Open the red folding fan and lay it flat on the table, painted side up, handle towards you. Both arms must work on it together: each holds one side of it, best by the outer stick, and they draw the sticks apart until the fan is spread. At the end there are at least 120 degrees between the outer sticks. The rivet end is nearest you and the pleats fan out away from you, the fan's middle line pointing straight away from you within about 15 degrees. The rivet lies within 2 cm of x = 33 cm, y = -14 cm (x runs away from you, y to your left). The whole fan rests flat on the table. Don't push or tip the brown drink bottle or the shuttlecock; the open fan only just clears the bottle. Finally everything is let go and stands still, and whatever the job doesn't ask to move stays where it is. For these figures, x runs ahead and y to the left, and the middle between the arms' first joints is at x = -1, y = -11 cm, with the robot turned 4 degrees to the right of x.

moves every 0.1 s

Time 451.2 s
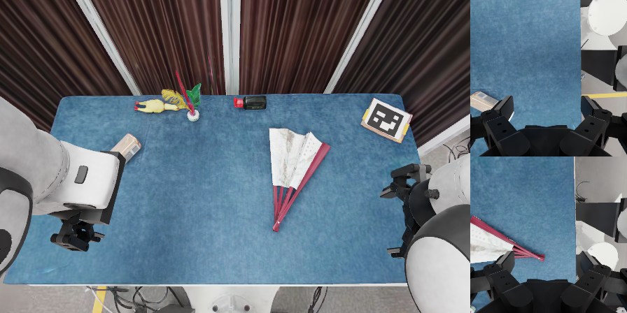C567 R565619269497600501492501400085e558537150 L442624275500600498494498400085e433536159

R500508510501497500460 L503503505498497498460
R501516519501494501460 L507506510496494496460
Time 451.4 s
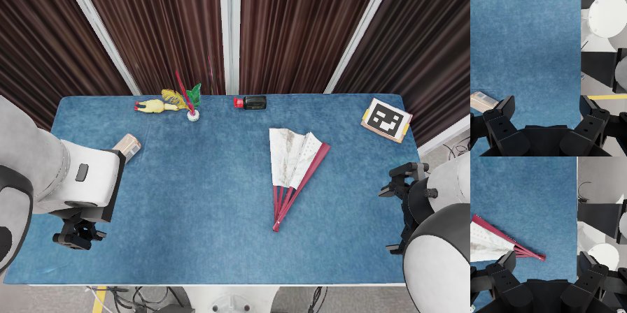C567 R565619270498600502494501400082e558537150 L442624275501600497495497400082e433536159

R501524527501492502460 L509509516494493494460
R502525529502491502460 L510510518493492494464
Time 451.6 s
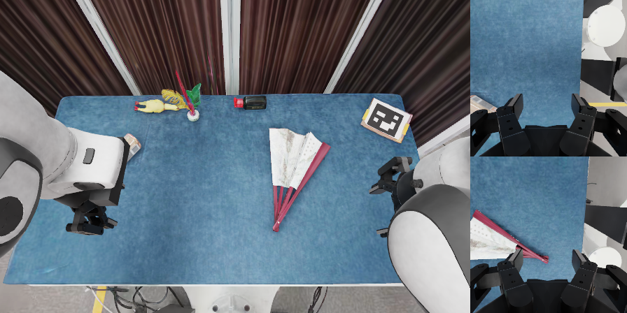C567 R565626276496600502502502400059e560533159 L444627279507599492502492400057e434532168

R501522529503491502465 L510509516493491493474
R500514517501494501474 L506505510496495496484
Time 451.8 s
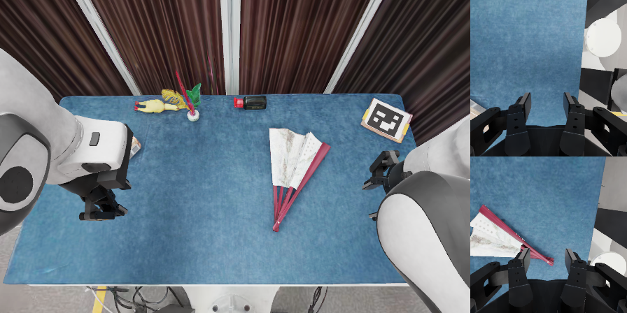C567 R565630282495600504508504400042e561531165 L446629282511599488507487401039e434531174

R500515518501494502483 L506505510496495496494
R500517522502491502492 L508506512494492494500
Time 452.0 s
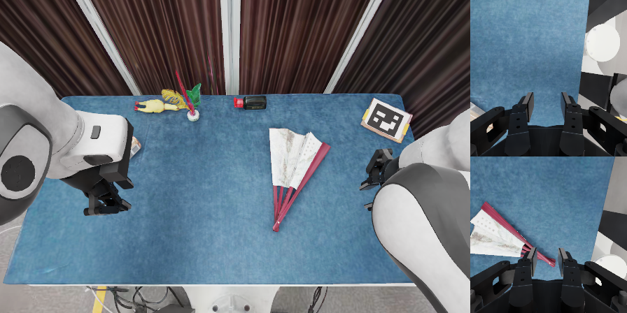C567 R565633285494600505513506401029e562530170 L448629283515598486511484402036e434530178

R500525527502491502500 L510511516492491493500
R500528527502491502500 L509511517492491493500
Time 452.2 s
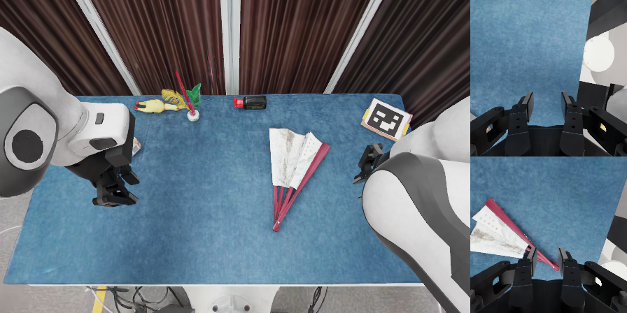C567 R565639290493600506520507402029e562529177 L449632287521596481517478404036e434529186

R498524526503490502500 L511508514493490493500
R499521522502491502500 L509507512494491493500
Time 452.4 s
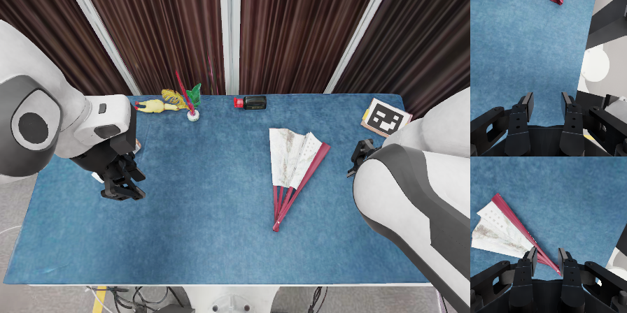C567 R565644295491599507527509404029e563528185 L451634290527594479523472407036e434528192

R499524522502490502500 L508509514493491493500
R498525524502489503500 L510510515492490492500
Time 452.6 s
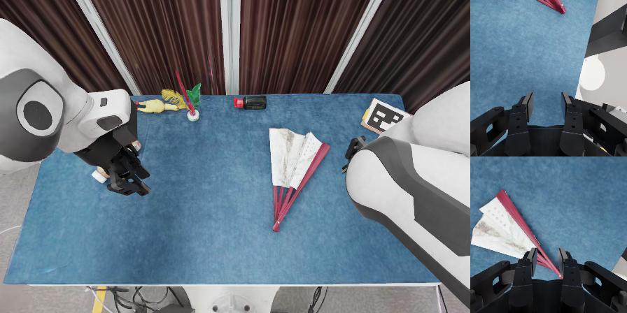C567 R565648300489599508534511407029e563529192 L453636292534591476528466410036e434529198

R499522520502491502500 L508508513493492493500
R499523519502491502500 L508509513493492493500
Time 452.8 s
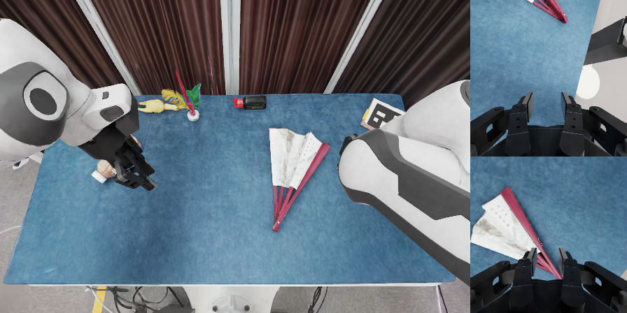C567 R565653304488599508540512409029e562529199 L455638295540588474531460414036e434529204

R497524519503489503500 L509509513492489492500
R498522516502491502500 L506508512493492494500
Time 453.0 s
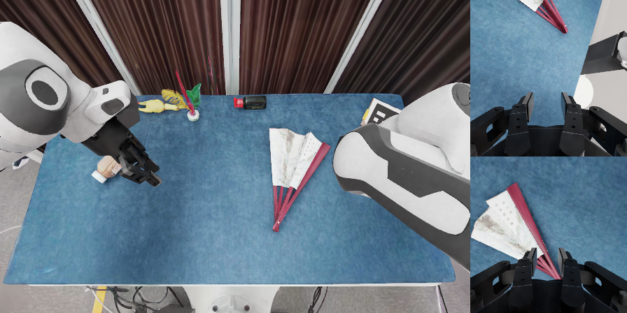C567 R564658307485598509547515413029e562531205 L456640298546584472535454419036e434530209

R498524516502491502500 L506510511493492494500
R495523517503488502500 L510508512492489492500
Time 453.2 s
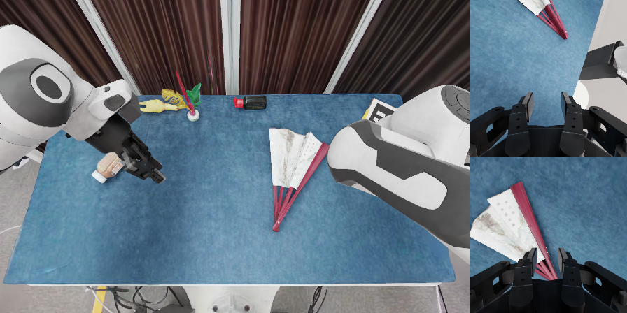C567 R563663310483598509554517417029e561532211 L458642300552581471539448424036e434531214

R497519513502492502500 L506508510494492493500
R498523513502492502500 L505510510494492493500
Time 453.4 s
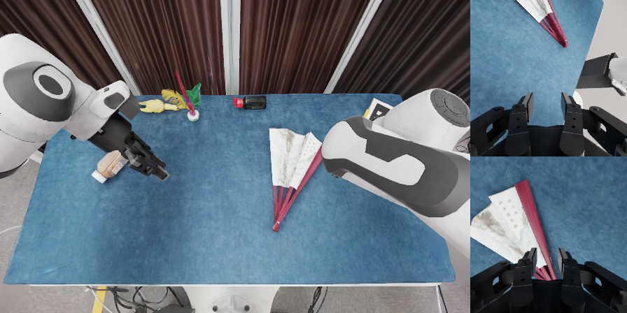C567 R563667312482598509557518420029e560534215 L459644301556577471540444427036e433532218

R495522512503488503500 L509507511492489492500
R497519510502492502500 L505507508494492494500
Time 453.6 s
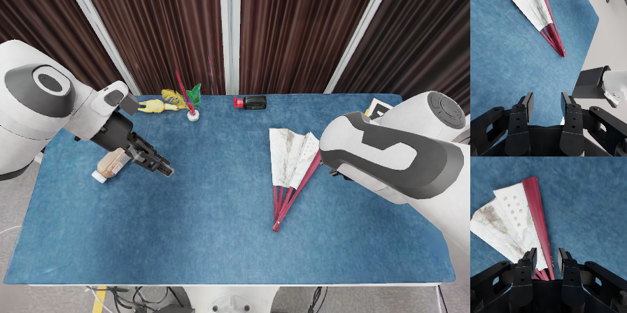C567 R562670314479597510563521426029e560536219 L461645303563573472542438434036e433533221

R497520508502493501500 L503509508495494495500
R495514507503491502500 L506505508494492494500
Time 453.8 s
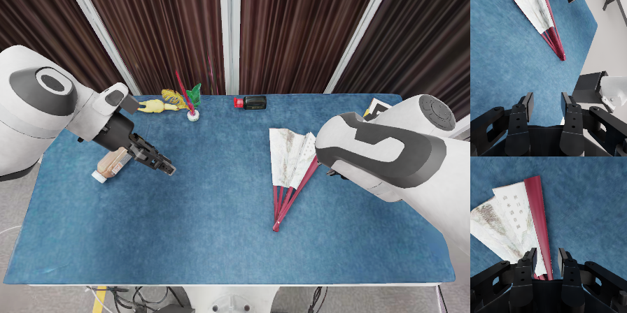C567 R561675316478597510568522430029e560538224 L462647305567569473543433440036e433535225

R496518507502492503500 L505507508494492493500
R500514505501495501500 L501507505496496496500
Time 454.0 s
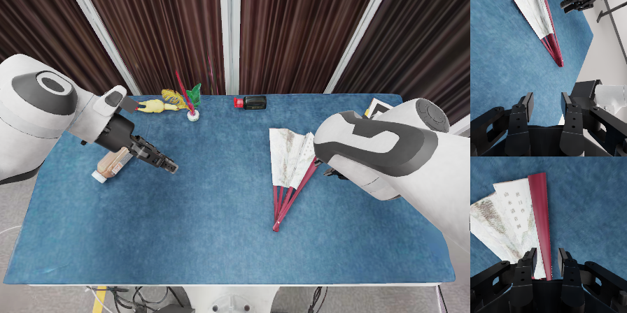C567 R561679317476597510571524434029e560540227 L462649306572565473543429445036e432536228

R498509504501496501500 L502502504497496497500
R496506503501496501500 L503501504497496497500
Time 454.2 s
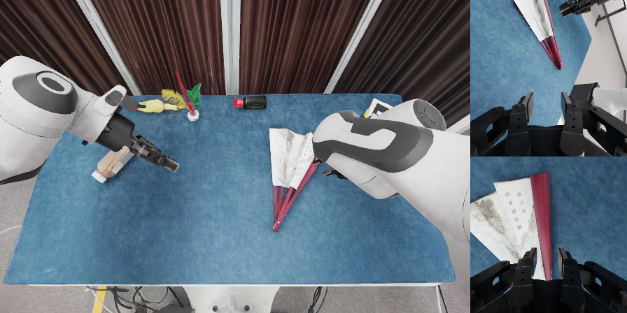C567 R560680317476597510573525437029e560540229 L463649307573563474544427447036e432537229

R497510503501496501500 L502504503497496496500
R499510503501496501500 L502505503497497497500
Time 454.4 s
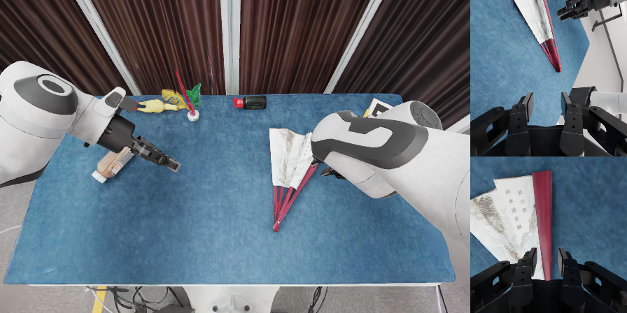C567 R559682318475596509575525439029e560541230 L463650308576560475543425450036e432538231

R498508502501496501500 L502503504498497497500
R498504502 L501501503498497498500
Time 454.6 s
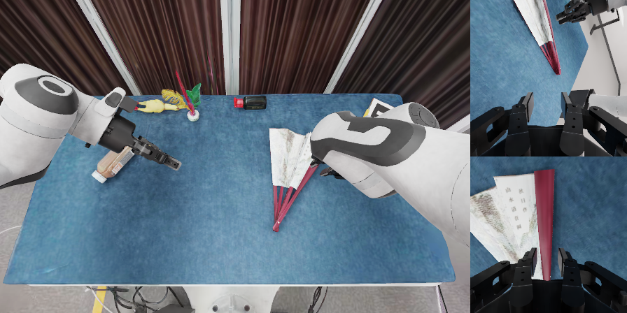C567 R559683318474596509577526441029e560542231 L463651308577559476543424452036e432538232

R498505502501498501500 L501502502498497498500
R498507502501497501500 L501502502498497498500
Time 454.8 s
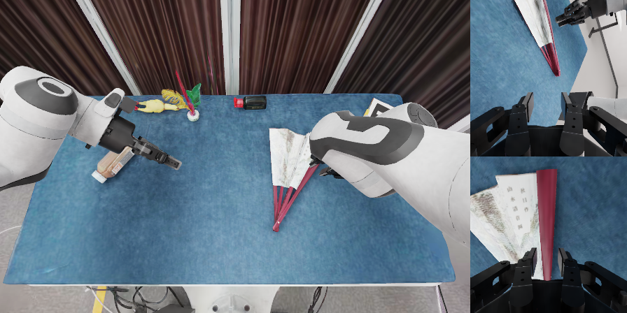C567 R559684318474596509577527443029e560543232 L464651309578558477543423454036e431538232

R499506501 L501502501498498498500
R500503502
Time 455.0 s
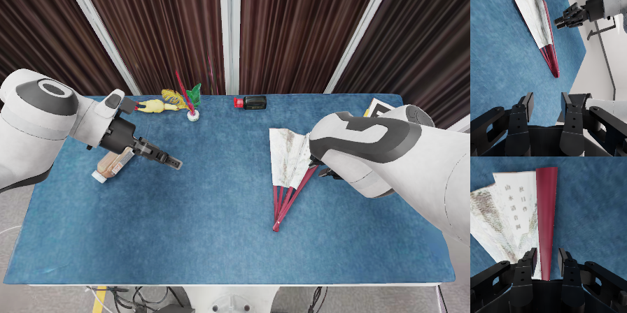C567 R559685318474596509578527444029e561543233 L464652309579557477543422455036e431539233

hold
hold
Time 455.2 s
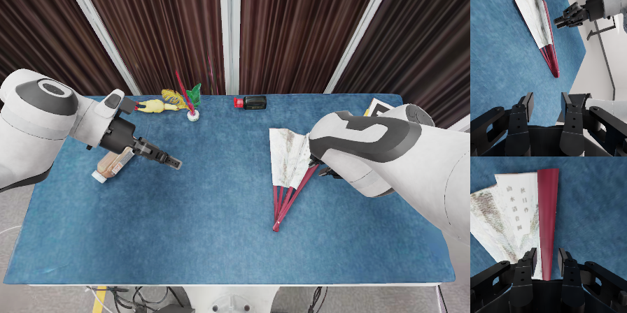C567 R559685319473596509578527444029e561543233 L464651309579557477543421455036e431539233

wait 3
R499505502
R498509503
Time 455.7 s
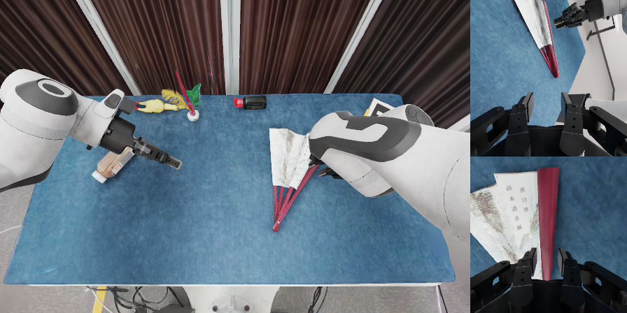C567 R558686319473596509578527444029e561544234 L464651309579556477543421456036e431539233

R499508504
R499506503
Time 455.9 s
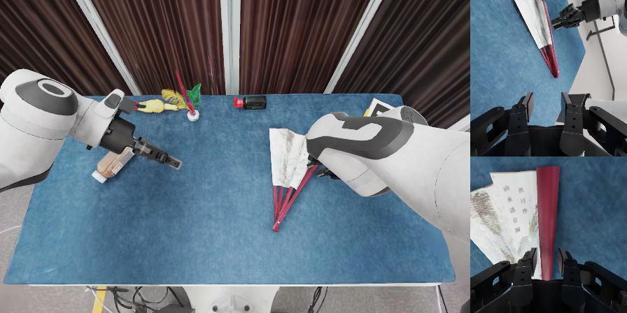C567 R558688319473596509578527444029e561545235 L464651309579556477543421455036e431539233

R499505502
R498507502
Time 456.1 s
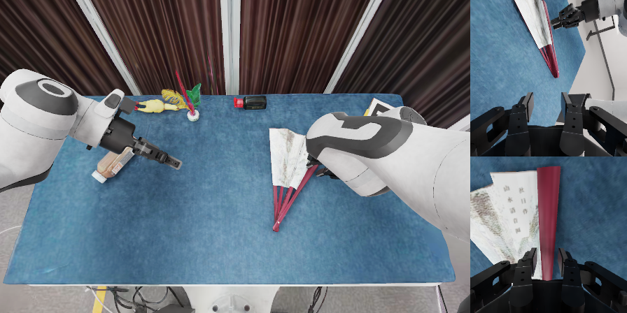C567 R558689319473596509578527444029e561545236 L464651309579556477543421456036e431539233

R498508503
R499506503
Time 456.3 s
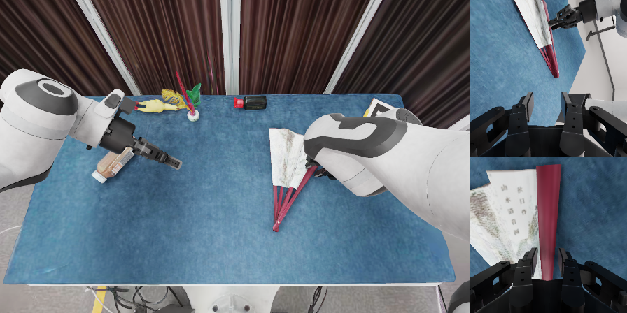C567 R557690320473596509578527444029e561546237 L464651309579556477543421455036e431539233

R499505502
R500503501500501500471
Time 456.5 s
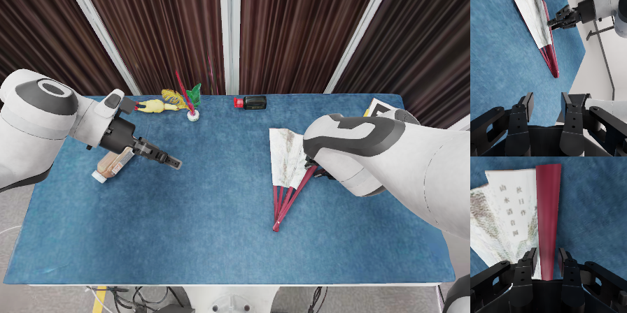C567 R557691320473596509578527443027e561547238 L464651309579556477543421455036e431539233

R500501501501500500471
R500500501501500500475
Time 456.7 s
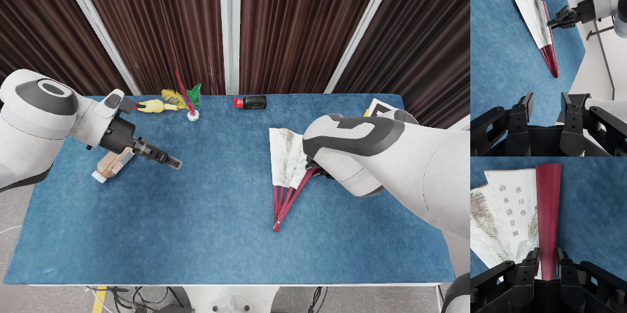C567 R557692320473596509578528443021e561547238 L464651309579556477543421455036e431539233

R500500501500500500479
R500500500500500499479
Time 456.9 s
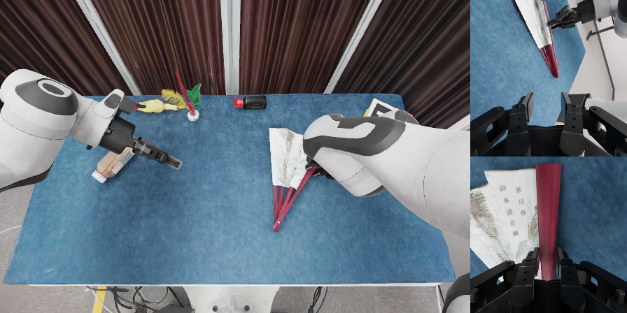C567 R557692320473596510578528444021e561547238 L464651309579556477543421455036e431539233

R500500500500500499479
hold
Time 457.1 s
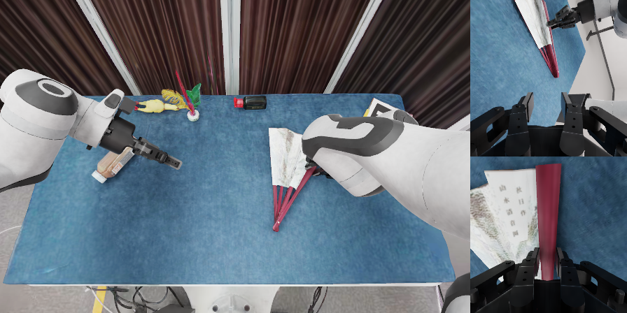C567 R557692320473596510578527444021e561547238 L464651309579556477543421455036e431539233

hold
hold
R500495500 L500507502498497498500
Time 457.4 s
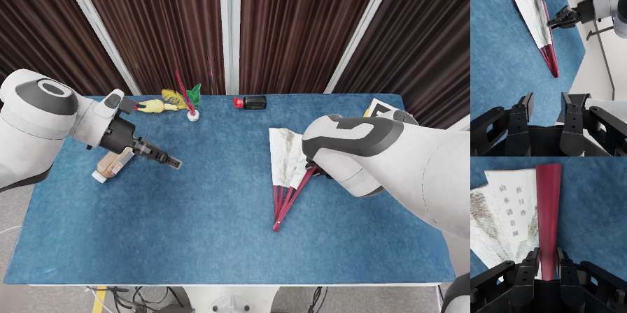C567 R557692320474596510578527444021e560547238 L464652309580556477543421456036e431539234

R499490500 L499514504496495496500
R492479498499494501490 L499523505493491493500
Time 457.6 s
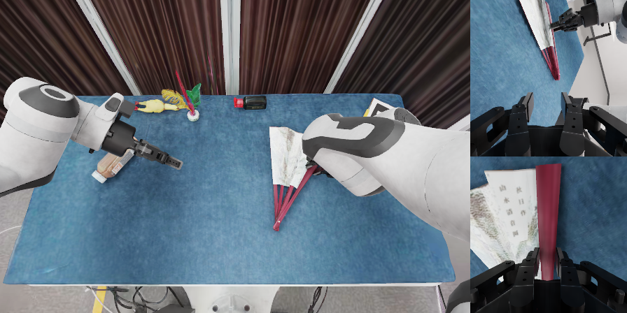C567 R556689320474596509579527445021e560546236 L464655310583552479542418462036e430541237

R486472496498488502490 L500526507492488491500
R478472496498486502490 L503522507491487491500
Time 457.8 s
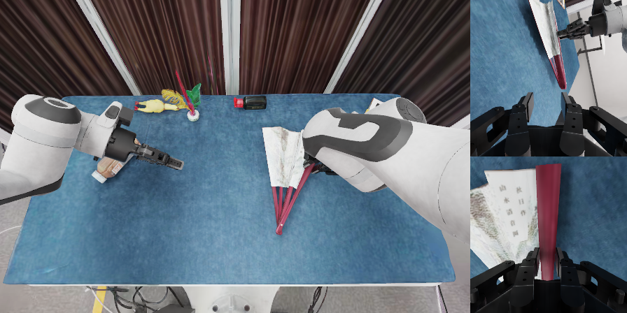C567 R553683319472596505584527452021e560543233 L464661311588545484539413471036e429545242

R475476496498487501490 L506518506492489492500
R480487496499491501490 L506509504495493495500
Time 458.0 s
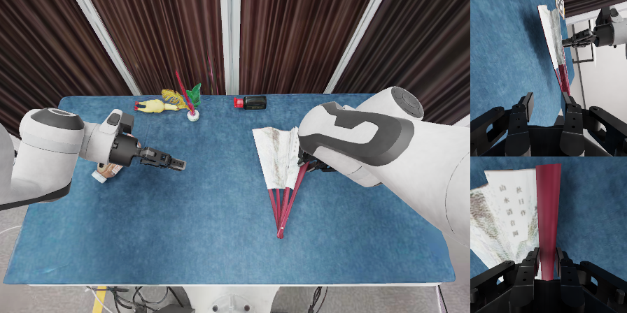C567 R547679319471596502587527460021e559542230 L465664312591539488536409479036e428547245

R478489496499492501490 L506508503495493495500
R475489495499490501490 L507508503493491493500
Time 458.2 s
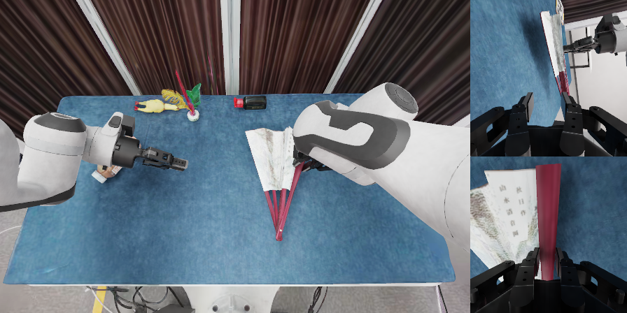C567 R543677318470595499590528465021e558541229 L466666313593535492534407484036e427549247

R472488495498491501490 L507509502494491493500
R470489496499491501490 L509509502494492494500
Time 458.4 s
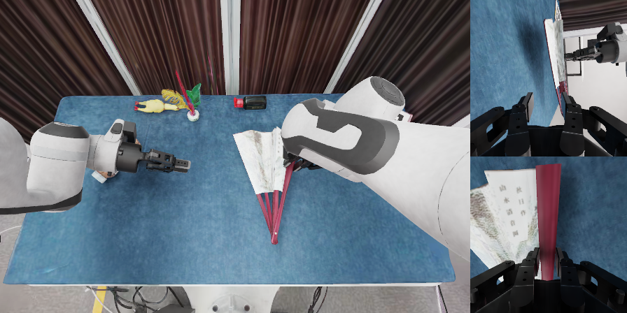C567 R537675317470595496592528471021e557540228 L467668313595530496530405491036e426551249

R471493494499490501490 L511505504493491494500
R471494495499491501490 L511505502494492494500
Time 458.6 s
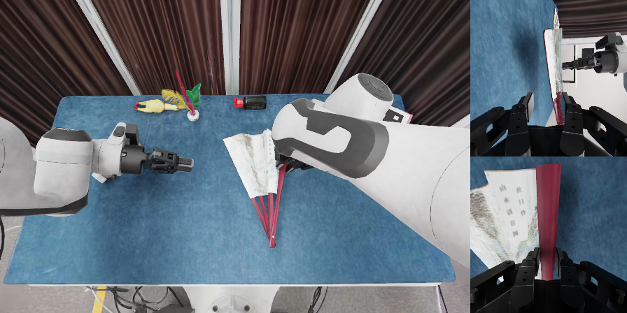C567 R531674315470595493593528478021e555540228 L470669314597526501526403498036e426552250

R470494496499491501490 L513507501495493495500
R474495496498491501490 L515505502495494496500
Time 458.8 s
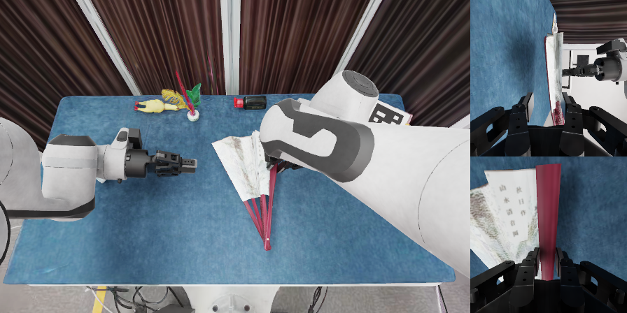C567 R525672314470595491594529484021e554540228 L472670314597522505522403502036e426554251

R481497497499493501490 L514504502496495497500
R488500499499496501490 L514505501
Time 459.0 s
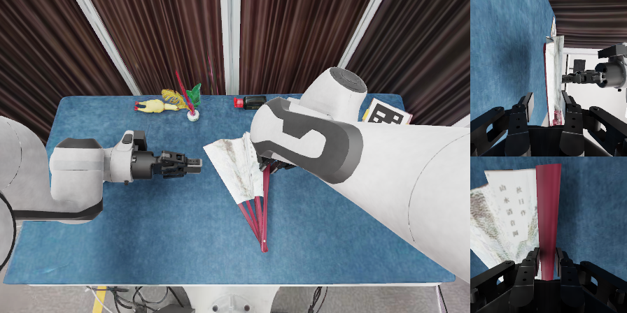C567 R521672314470595489595529488021e553540228 L475671315598521507520402505036e427554252

R494501499 L514503501
R494500500500498501490 L514503501
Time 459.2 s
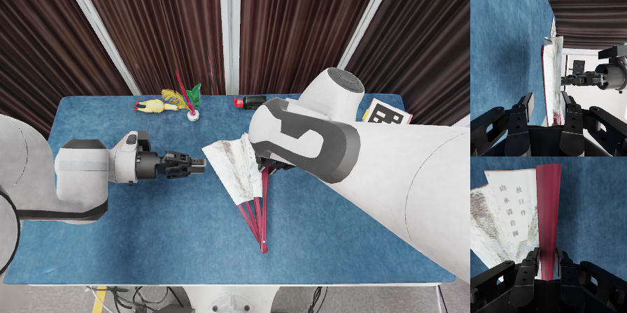C567 R520672313470594488595529489021e553540228 L478672315598521507520402505036e428554252

R495499500 L509503501
R498499501 L506503500
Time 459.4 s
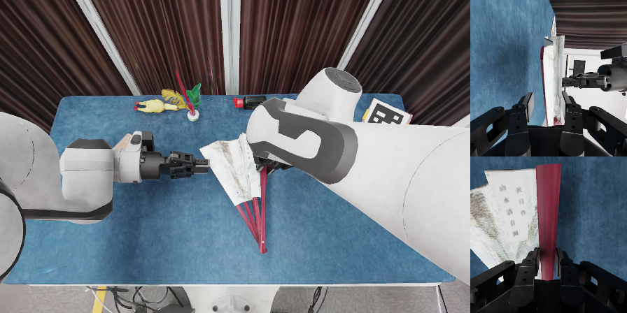C567 R519672313469594488595529490021e553541228 L480672315598521507520402505036e428555253

L506502501
L508502501
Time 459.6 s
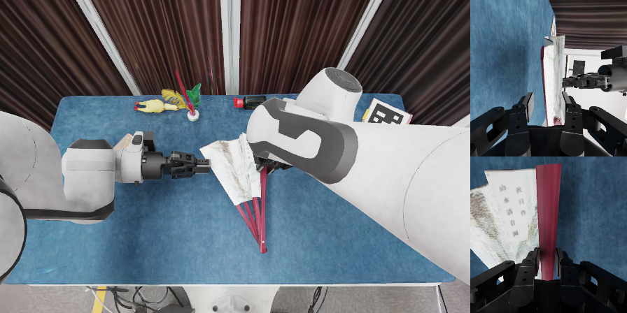C567 R519672313469594488595529490021e553541228 L481673315598521507520402505036e429555253

L508502501
L506502500
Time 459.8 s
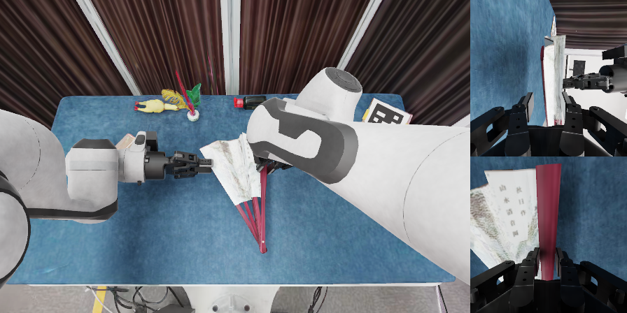C567 R519672313469594488595529490021e553541228 L482673316598521507520402505036e429555253

L505502500
L506502500
